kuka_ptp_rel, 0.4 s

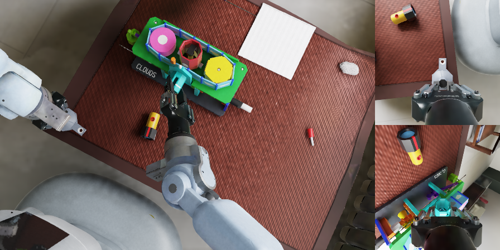R joints -8 40 -70 112 -64 -29 -21, 477 -25 123, 73 47 -50, 2 71 71, 37. L joints -58 -69 137 -123 -71 22 -1, 279 197 79, 0 0 -100, -99 14 0, 20. Camera 266 -169 1118, 13 7 -99, 45 -89 0

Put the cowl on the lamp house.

R: GRIP(0.0)
L: PTP_REL {A1 -4.60, A2 0.81, A3 0.64, A4 -1.48, A5 1.89, A6 -1.68, A7 3.57}
L: GRIP(0.0)
